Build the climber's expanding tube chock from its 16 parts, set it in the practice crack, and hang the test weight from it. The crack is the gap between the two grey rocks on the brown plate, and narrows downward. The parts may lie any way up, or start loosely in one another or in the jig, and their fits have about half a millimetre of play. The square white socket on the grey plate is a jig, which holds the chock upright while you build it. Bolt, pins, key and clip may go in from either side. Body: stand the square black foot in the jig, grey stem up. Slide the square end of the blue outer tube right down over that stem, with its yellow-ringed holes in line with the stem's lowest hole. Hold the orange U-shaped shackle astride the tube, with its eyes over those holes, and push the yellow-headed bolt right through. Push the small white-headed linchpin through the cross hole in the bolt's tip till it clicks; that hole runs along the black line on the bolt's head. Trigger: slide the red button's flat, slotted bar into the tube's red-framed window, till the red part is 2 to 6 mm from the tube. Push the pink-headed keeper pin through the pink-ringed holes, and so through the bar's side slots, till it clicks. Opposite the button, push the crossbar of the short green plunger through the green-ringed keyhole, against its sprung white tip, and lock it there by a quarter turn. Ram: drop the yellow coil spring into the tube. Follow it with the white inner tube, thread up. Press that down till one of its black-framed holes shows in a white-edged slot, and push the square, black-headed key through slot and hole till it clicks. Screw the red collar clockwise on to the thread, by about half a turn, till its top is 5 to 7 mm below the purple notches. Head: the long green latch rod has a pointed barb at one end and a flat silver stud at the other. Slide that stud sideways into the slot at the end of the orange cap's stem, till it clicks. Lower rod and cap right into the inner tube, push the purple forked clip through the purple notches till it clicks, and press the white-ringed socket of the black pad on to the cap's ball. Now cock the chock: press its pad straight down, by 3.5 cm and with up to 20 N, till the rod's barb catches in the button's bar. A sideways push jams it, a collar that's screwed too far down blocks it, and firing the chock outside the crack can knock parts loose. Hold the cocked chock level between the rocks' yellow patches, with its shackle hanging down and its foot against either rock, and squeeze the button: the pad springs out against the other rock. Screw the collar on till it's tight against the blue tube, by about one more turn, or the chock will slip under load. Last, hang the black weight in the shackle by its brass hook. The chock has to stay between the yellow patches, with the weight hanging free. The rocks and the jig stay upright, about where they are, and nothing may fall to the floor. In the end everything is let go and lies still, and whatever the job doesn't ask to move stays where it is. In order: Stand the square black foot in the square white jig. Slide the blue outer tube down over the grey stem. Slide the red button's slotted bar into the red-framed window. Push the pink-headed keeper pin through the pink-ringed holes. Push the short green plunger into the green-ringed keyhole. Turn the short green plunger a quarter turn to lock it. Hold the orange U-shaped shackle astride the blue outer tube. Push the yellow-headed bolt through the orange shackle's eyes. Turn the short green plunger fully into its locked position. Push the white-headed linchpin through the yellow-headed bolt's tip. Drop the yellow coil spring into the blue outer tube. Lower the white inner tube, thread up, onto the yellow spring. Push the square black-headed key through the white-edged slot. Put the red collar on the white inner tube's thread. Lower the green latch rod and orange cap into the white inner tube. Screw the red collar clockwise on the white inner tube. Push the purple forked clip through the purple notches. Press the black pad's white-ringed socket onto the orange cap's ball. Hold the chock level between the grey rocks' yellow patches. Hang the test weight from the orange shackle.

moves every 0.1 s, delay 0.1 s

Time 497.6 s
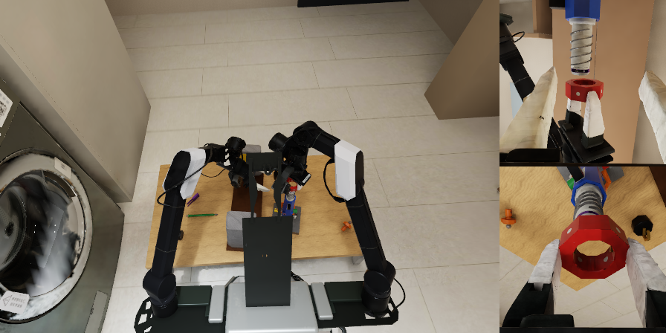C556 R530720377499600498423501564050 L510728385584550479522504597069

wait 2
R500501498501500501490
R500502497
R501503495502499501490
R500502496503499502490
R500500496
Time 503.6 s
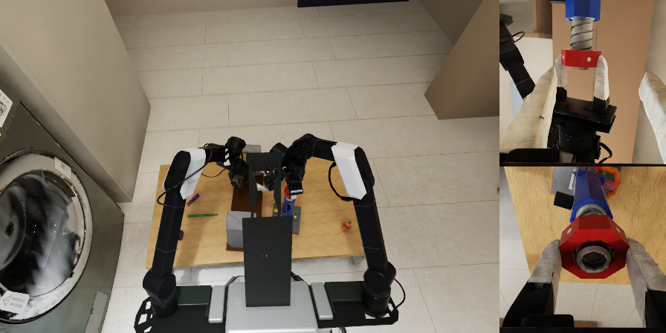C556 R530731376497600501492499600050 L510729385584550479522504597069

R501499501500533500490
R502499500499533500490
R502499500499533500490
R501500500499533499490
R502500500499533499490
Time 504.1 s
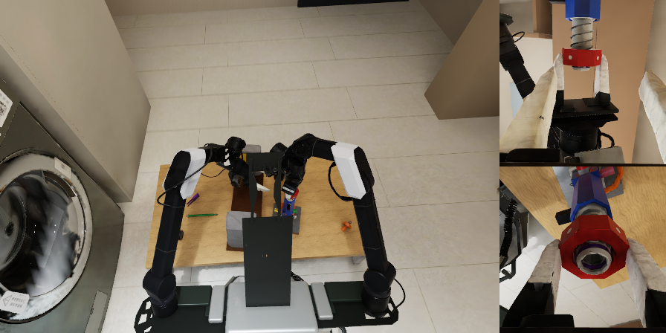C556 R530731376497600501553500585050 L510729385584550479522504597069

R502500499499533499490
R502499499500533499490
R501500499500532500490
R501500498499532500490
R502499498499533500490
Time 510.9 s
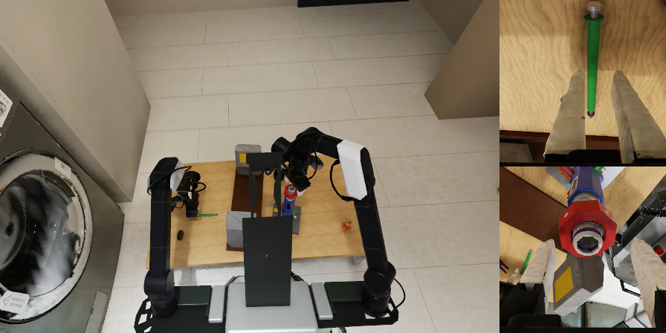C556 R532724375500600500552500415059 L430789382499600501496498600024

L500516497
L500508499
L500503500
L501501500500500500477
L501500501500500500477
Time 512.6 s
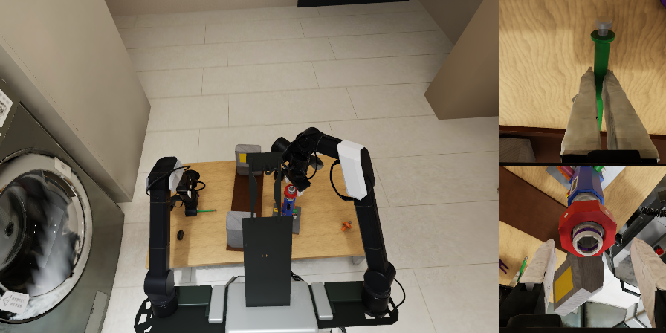C556 R532724375500600500552500415059 L430785382499600501496499600009

hold
hold
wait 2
R503500502499495500500
R505501503499491500500
R510503506498485500500
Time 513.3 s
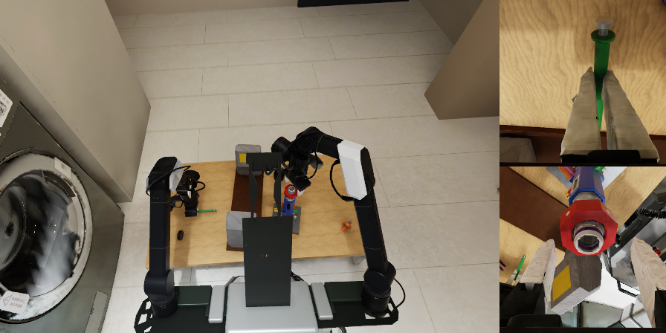C556 R532724376499600500557500418059 L430785382499600501496499600009

R515504508497479500500
R520504511497474501500
R522505512497471502500
R524504512497470502500
R524503511497470503500
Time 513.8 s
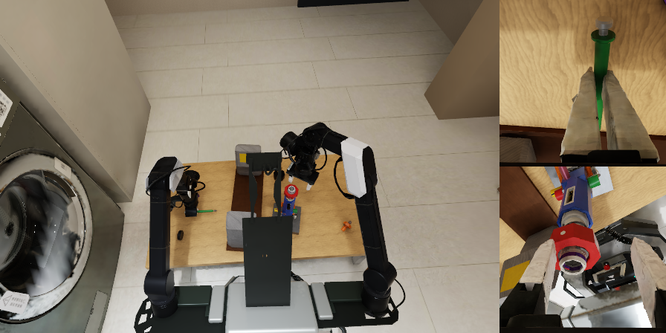C556 R539725380498600495589499454059 L430785382499600501496499600009

R524503510497470504500
R525503509497470505500
R524502509498470506500
R524501509499470506500
R524502507499470507495
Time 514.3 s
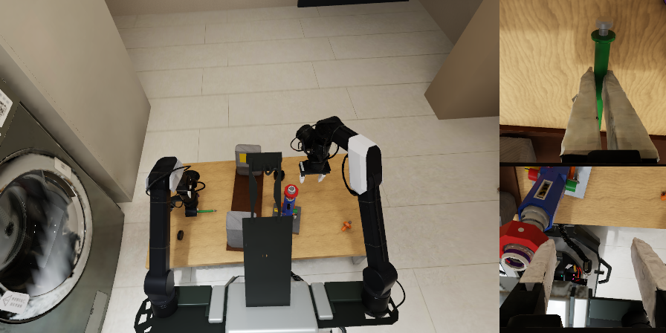C556 R549726384493599488599509514059 L430785382499600501496499600009

R524503507499470507495
R524509507500471507500
R523515507500471508500
R525528506500470509500
R526539505499470509500
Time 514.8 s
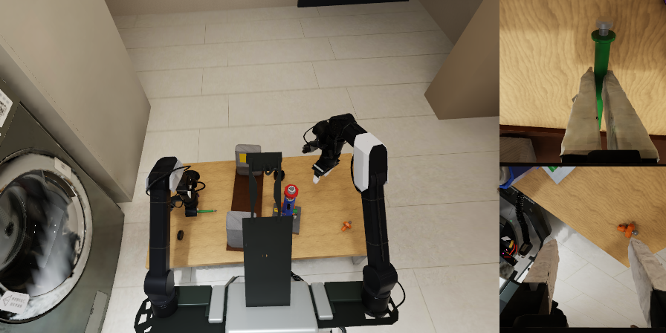C556 R559730388486598483570521568055 L430785382499600501496499600009

R530548501499472508495
R532551498499472509495
R536550491500472510500
R538548488501472511500
R539545482502472511500
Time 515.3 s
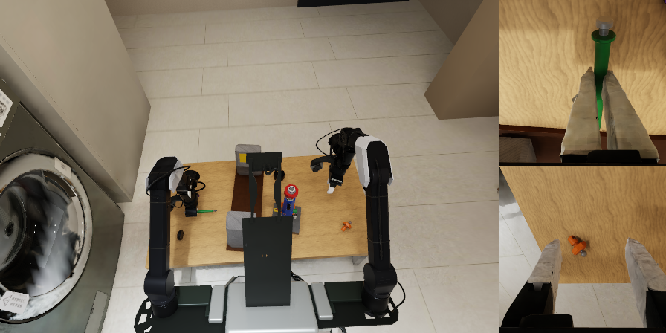C556 R573751389480595477515527595051 L430785382499600501496499600009

R540544479504473512500
R539541474505474512500
R540538470506474512500
R535532469506476511500
R532527469506480509500
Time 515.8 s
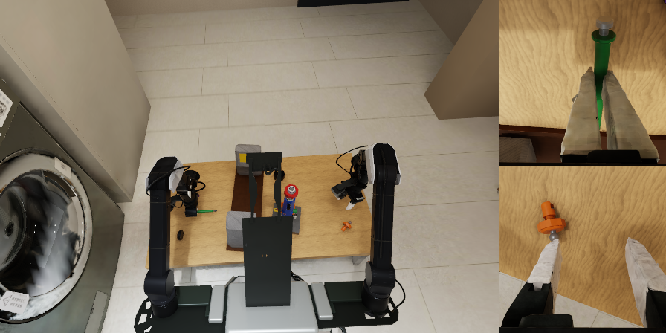C556 R590771379472593474457512590051 L430785382499600501496499600009

R524521473505484508500
R518518476504488506500
R508516484502494503500
R501514489
R499509495
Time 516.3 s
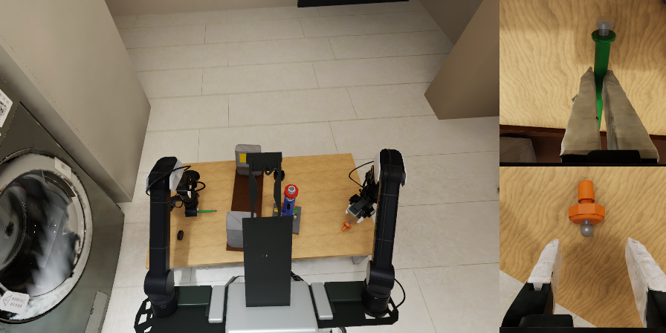C556 R599781370469592475436500577051 L430785382499600501496499600009

R499504497
R500501498
hold
hold
hold
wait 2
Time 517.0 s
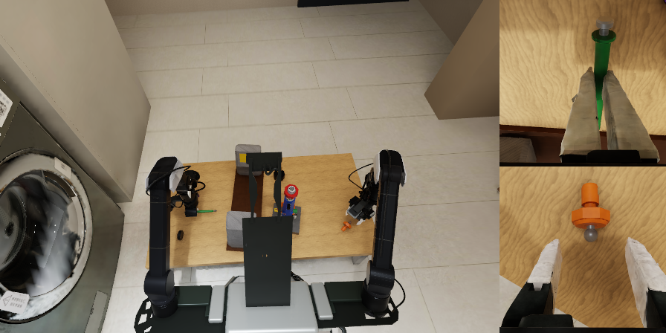C556 R599782369469591474437500577051 L430785382499600501496499600009

hold
R497508497
R493515493499500501500
R490521489497500502500
R489523489497500502500
R492518492
R494513494
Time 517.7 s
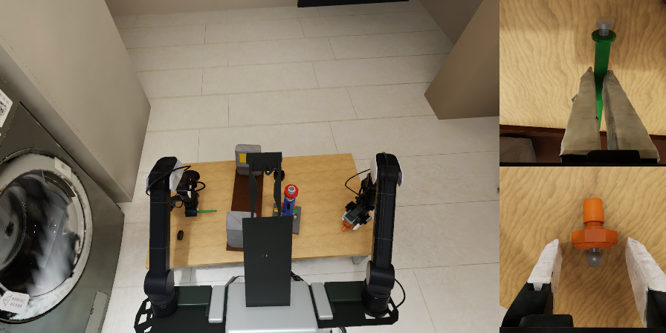C556 R596790366467591473437500577051 L430785382499600501496499600009

R497506498
R498502500
R499500500500500500460
R499500500500500500460
R499500500500500500464
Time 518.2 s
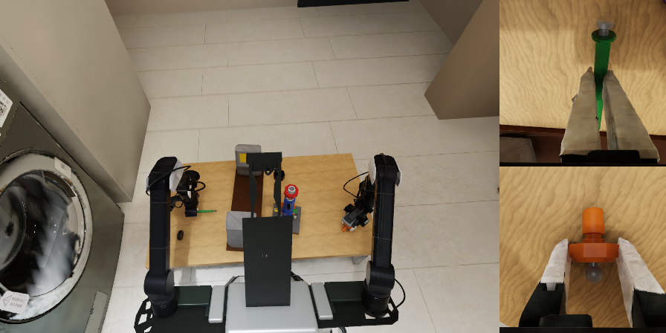C556 R595792365467590473437500577036 L430785382499600501496499600009

R499500500500500500465
R499500500500500500465
R499500500500500500465
R500490500
R500479500
R500475501
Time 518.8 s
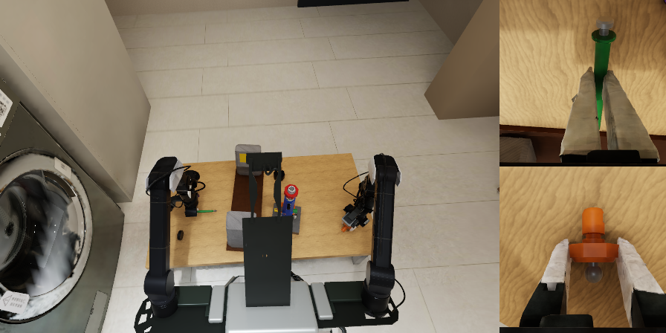C556 R595791364467590472437501577036 L430785382499600501496499600009

R501477502
R501488500
R502495499
R502498499
R502499499
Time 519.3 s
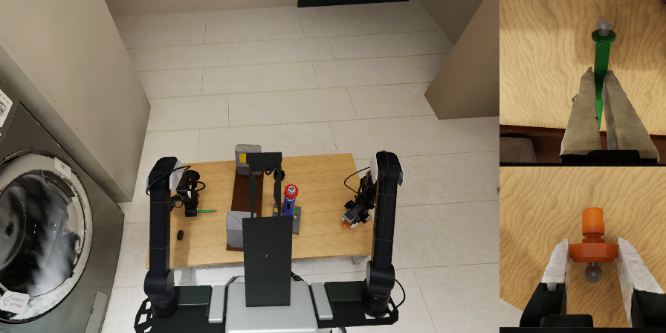C556 R594784365467590473436500577036 L430785382499600501496499600009

R502499499
R502499499
hold
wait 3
R496496502499504500490 L506498503501504498492
R492493504497509500490 L512495507502508496492
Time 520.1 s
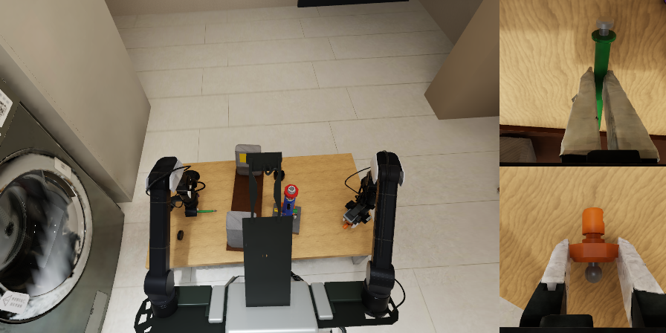C556 R594784364466590472437501578036 L430785382499600501497499600009

R485485509495516501490 L524488513505515493492
R479479512493522502490 L532482520507520490492
R473471516490526502490 L542474525511525488492
R471467516487529502490 L547470526513528487492
R470464516486529502490 L551466523514529487492
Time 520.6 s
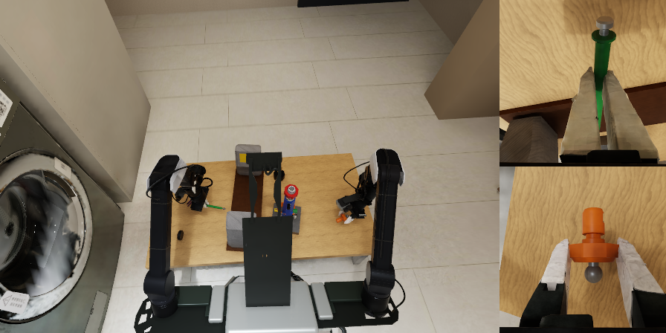C556 R586774368454585474473515595036 L444778388515598508530487595009

R470463514485528503490 L550463521515529487492
R470462513484527503490 L550460517515529487492
R471461511482527503490 L549458515516529487492
R472462509481526503490 L548455511518528487492
R473463507480525503490 L547454509519527487492
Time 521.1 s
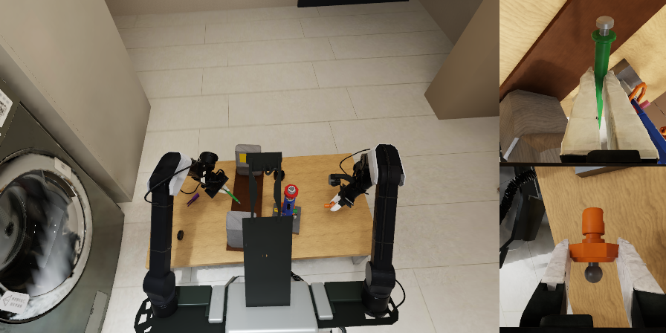C556 R571756373437574477524546585036 L469760397543588517567456560009

R474466506478524503490 L545453505520527487492
R474468505477523503490 L544453503520526488492
R475471504476522503490 L542455500520525488492
R476472502475521503490 L541455498521525487492
R477473502474520503490 L539460495522524486492
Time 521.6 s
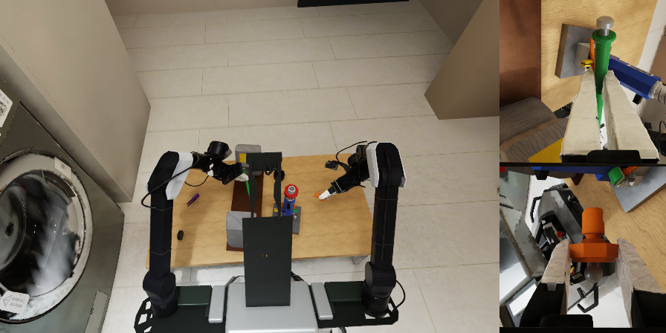C556 R559740375424562479552576538036 L490739398569570518571429504009

R477473501473519503490 L538462494523523486492
R478473501472517503490 L536466492524522486492
R479473500472516503490 L535466491524522486492
R482475499473514503490 L532468489525521486492
R483476498475512503490 L531468488525519485492
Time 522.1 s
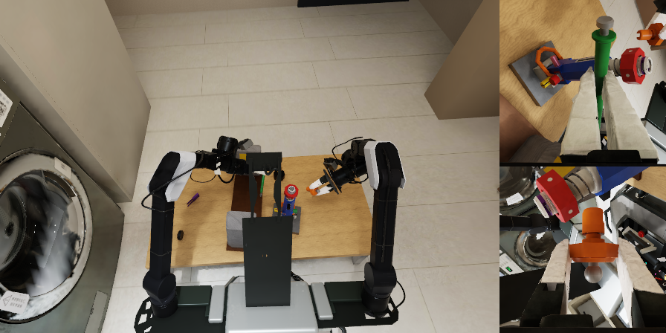C556 R549728375415547479552582475036 L508721394589545509543427447009

R486480499479509502490 L529470485525518484492
R488482499484506501490 L528470484526518484492
R492487499489504501490 L525470482526516484492
R494490499493502501490 L524469481526516483492
R496495499496501501490 L520471481524514483492
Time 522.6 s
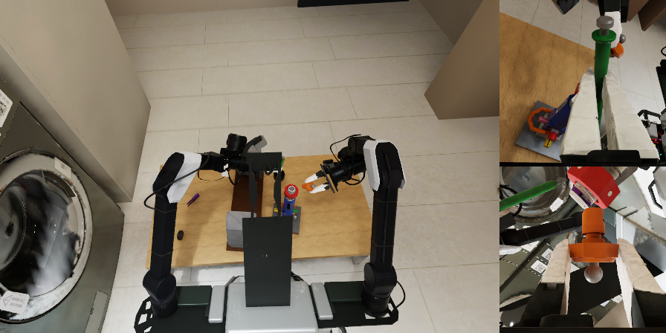C556 R544720375411539478544569443036 L522706386598519494502457410009

R497497500 L517474483521511484492
R498499500 L513479484518509487492
L511482486516508489492
L509489488514506490492
L507494489512505490492
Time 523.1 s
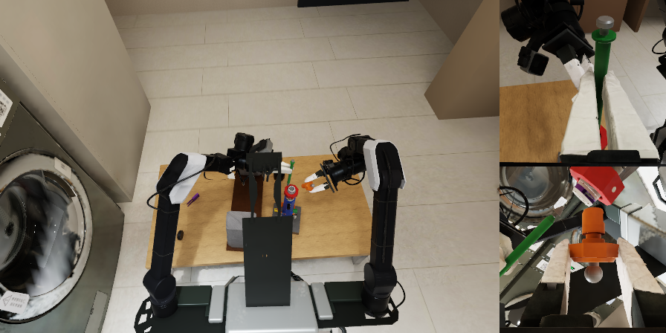C556 R544719374410538478543569442036 L529695378598501479479493402009

L504504492506504494492
L503514495
L501511498
L500505500
hold
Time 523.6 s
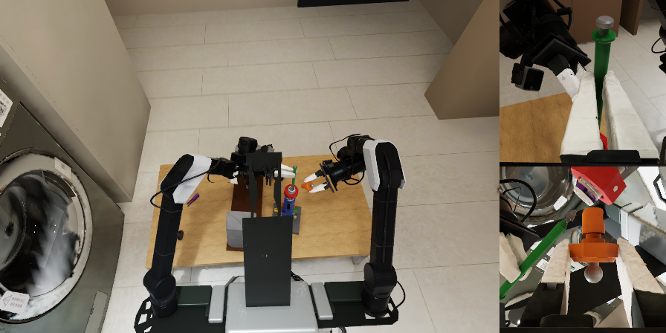C556 R543719374410538477543569442036 L531697374597496474474502403009

hold
hold
L501502502500499502492
L502505503500499504492
L503507503500499504492
L503507504500499503492
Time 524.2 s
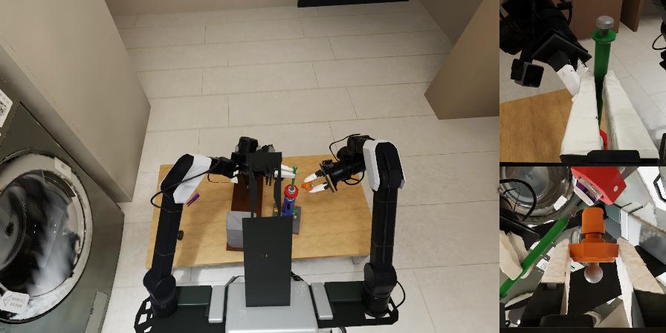C556 R543719374410538477543569442036 L531698375597499475475501403009

L502508502
L501507501
L500506501
L500506501
L500508501
